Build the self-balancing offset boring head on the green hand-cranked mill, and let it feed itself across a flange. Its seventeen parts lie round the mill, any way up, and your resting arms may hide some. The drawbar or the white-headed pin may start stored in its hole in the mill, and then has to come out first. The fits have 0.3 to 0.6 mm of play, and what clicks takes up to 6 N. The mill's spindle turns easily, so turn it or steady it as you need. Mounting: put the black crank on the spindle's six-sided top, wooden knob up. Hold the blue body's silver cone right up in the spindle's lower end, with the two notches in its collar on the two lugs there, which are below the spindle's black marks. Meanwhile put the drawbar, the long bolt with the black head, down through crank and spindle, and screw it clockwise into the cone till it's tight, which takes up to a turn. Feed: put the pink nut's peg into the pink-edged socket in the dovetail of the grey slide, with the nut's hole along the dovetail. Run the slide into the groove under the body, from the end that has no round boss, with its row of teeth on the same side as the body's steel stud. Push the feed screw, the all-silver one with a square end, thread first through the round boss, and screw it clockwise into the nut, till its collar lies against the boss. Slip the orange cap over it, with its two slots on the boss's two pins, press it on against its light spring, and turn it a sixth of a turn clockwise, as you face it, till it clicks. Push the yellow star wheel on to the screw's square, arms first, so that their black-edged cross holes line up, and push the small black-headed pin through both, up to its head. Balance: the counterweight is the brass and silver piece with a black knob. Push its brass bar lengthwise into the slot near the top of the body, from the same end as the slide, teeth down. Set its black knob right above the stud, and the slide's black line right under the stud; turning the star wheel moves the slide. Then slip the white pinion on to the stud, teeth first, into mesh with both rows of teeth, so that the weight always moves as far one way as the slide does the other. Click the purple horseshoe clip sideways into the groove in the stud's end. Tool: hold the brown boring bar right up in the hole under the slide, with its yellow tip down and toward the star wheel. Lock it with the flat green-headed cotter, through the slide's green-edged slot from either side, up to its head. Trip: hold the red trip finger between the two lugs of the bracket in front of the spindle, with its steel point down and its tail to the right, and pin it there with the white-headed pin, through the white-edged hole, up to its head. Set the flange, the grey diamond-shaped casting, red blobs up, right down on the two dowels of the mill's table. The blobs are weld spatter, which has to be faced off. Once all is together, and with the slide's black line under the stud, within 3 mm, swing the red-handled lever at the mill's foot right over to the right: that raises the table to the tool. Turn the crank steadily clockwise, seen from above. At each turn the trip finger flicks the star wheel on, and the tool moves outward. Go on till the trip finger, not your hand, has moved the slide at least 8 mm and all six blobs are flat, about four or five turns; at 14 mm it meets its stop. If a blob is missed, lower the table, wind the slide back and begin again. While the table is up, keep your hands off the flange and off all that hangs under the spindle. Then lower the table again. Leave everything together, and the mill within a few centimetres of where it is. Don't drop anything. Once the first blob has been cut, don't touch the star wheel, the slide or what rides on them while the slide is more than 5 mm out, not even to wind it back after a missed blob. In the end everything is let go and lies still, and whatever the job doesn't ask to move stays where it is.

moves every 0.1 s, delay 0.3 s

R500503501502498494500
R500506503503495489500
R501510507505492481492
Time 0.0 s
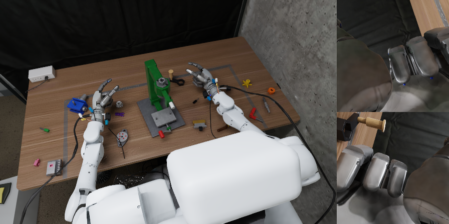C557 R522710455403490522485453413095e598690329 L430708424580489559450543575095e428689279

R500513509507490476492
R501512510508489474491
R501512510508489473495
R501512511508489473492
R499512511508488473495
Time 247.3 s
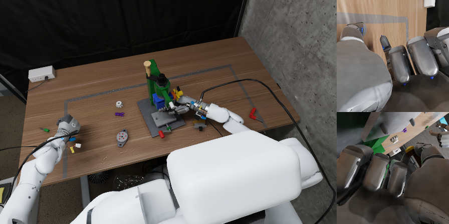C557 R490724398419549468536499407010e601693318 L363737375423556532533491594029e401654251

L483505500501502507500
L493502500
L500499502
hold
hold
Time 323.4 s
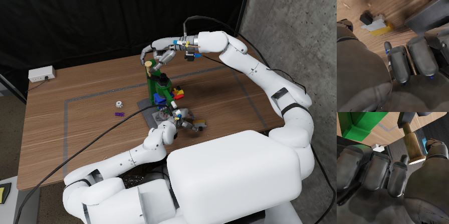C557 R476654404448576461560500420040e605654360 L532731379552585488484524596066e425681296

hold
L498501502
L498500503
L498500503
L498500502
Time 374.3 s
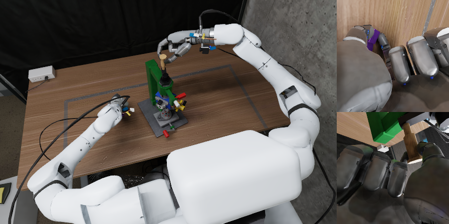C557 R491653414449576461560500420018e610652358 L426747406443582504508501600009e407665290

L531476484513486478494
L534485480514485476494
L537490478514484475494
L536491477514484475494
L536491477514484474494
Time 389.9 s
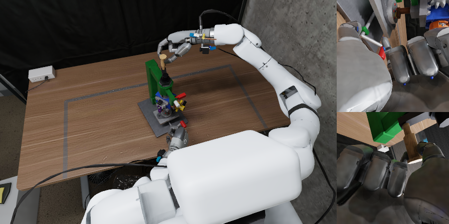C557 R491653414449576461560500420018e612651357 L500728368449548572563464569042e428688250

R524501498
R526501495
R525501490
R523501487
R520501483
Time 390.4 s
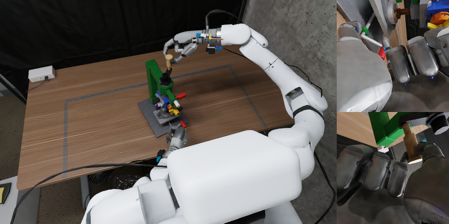C557 R500653412448576461561500420018e616650354 L500728368449548572563464569043e428688249

R517502481
R513502478
R510502477
R505502476e513501481
R502502476e509506483
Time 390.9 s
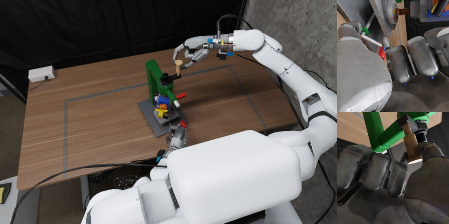C557 R508653403448576460561500420018e626647345 L500728368449548572563464569043e428688249

R496502476
R492501477
R487501478
R483502479e495517500
R479502482e489522505
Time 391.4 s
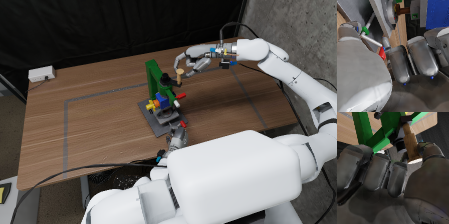C557 R507653391448576462560500420018e630647339 L500728368449548572563464569043e428688249

R476501485
R474502491
R473502494
R473502500
R473502504
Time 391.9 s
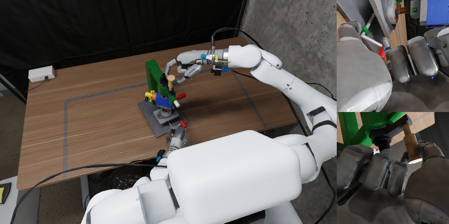C557 R497653384448576462560501420018e627652341 L500728368449548572563464569043e428688249

R474502510
R476502514
R479502518
R482502521
R486502524
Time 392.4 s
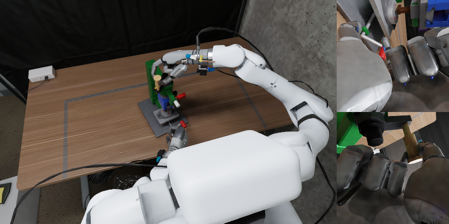C557 R484653387448577462560501420018e617656350 L500728368449548572563464569043e428688249

R490502526
R495502528
R499502529
R504502529
R508502529
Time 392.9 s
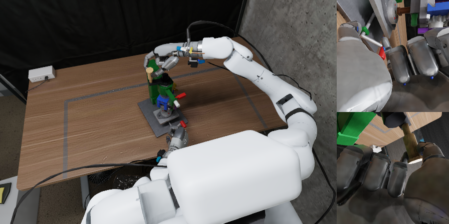C557 R478653397449576461561500420018e609657357 L500728368449548572563464569043e428688249

R513502527
R517502526
R521502522
R525502520
R527502514
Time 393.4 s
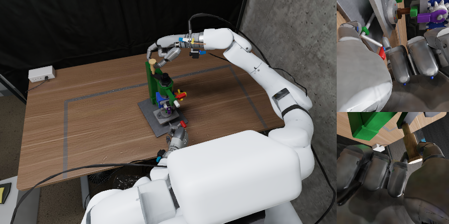C557 R482653409449576461561500421018e606655359 L500728368449548572563464569043e428688249

R528502510e510502493
R529502505e512502490
R529502501
R528502495
R526502492
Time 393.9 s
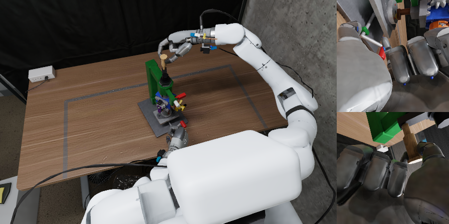C557 R494653413449576461561500421018e611654356 L500728368449548572563464569043e428688249

R523502487
R521502484
R517502481
R514502479
R509502477
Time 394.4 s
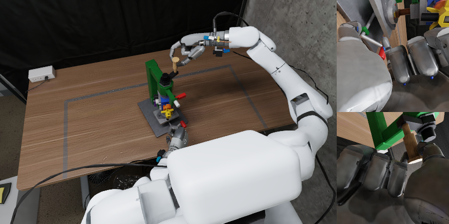C557 R505653407448576460561500421018e620653349 L500728368449548572563464569043e428688249

R506502476
R501502476
R497502477e507504486
R492501478e502510491
R487501477
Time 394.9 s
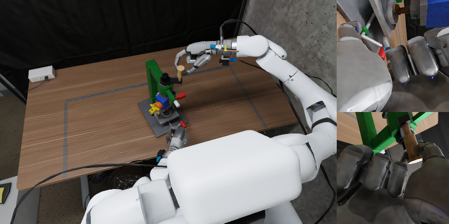C557 R508653395448576461560500420018e628650340 L500728368449548572563464569043e428688249

R482501479
R479501482
R476501486
R474502490
R473502496
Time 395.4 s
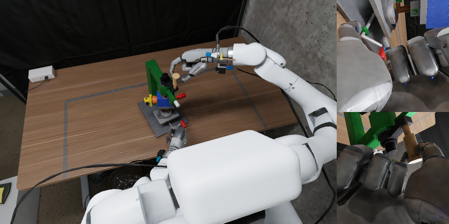C557 R501653386448576461560500420018e628652339 L500728368449548572563464569043e428688249

R472502500
R473502505
R474502509
R477502515
R479501518
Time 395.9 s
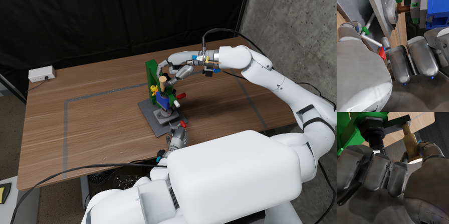C557 R489653384448577462560501420018e621655346 L500728368449548572563464569043e428688249

R483501522
R486501525
R490502527
R494502528
R500502529
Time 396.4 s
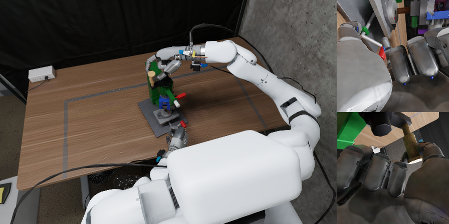C557 R479653394449576461561500420018e610657355 L500728368449548572563464569043e428688249

R503502529
R509502529e492500505
R513502528
R516502524
R516502520
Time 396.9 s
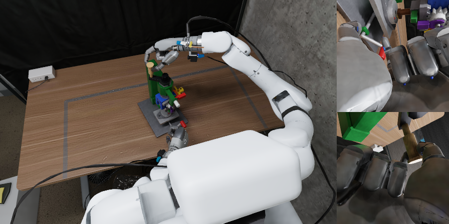C557 R479653404449576461561500421018e606656358 L500728368449548572563464569043e428688249

R515502516
R510502511
R509502508
R509502508
R510502508
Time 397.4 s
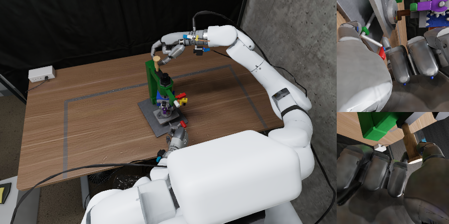C557 R485653411449576461561500421018e606656359 L500728368449548572563464569043e428688249

R509502507
R509502507
R509502506
R509502506
R506502505
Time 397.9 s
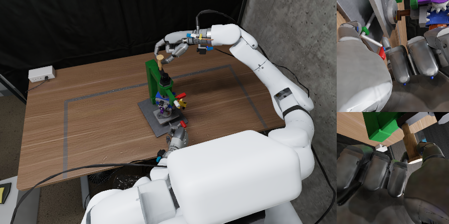C557 R489653413449576461561500421018e607655358 L500728368449548572563464569043e428688249

R503502504
R502502504
R502502504
R502501504
R502502504
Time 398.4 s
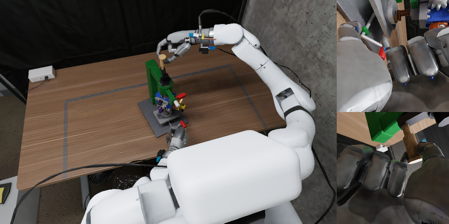C557 R490653413449576461561500421018e608655358 L500728368449548572563464569043e428688249

R502502504
R502501504
R502501504
R502502504
R502502504
R502501504
R502501504
R502502504
R502502504
R502501504
R502501504
R502502504
R502502504
R502501504
R502501504
R502501504
R502502504
R502502504
R503501504
R505501504
R512501504
R519501503
R524501500
R526501497
R526501491
R525501488
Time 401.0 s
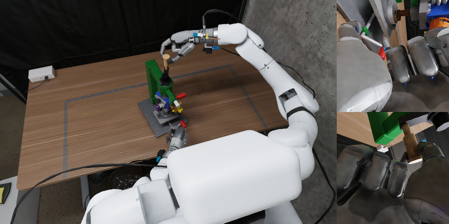C557 R496653413449576460561500421018e612654355 L500728368449548572563464569043e428688249

R521501484
R518501481
R514501479
R511502477
R505501476
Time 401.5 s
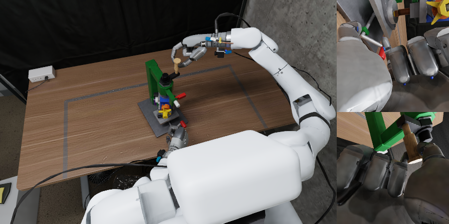C557 R507653406448576460561500421018e621653347 L500728368449548572563464569043e428688249

R502501476e512500483
R497501476e507505487
R492501476
R487501476
R483501477
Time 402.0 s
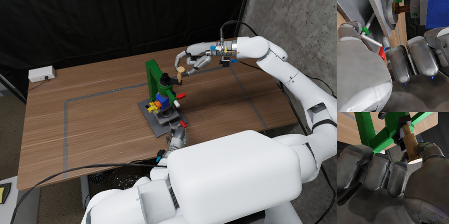C557 R508653394448576461560500420018e628651340 L500728368449548572563464569043e428688249

R479501481
R476501484e490510508
R473502490e485513513
R472502494
R473502499
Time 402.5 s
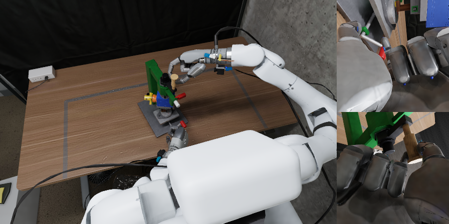C557 R500653385448577462560500420018e628653340 L500728368449548572563464569043e428688249

R473502503
R474502509
R475502513
R479502517
R481502520
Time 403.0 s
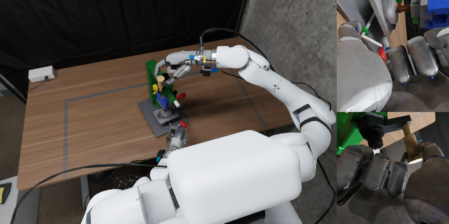C557 R487653385448577462560501420018e619657347 L500728368449548572563464569043e428688249

R485502523
R489502525
R494502527
R498502528
R503502528
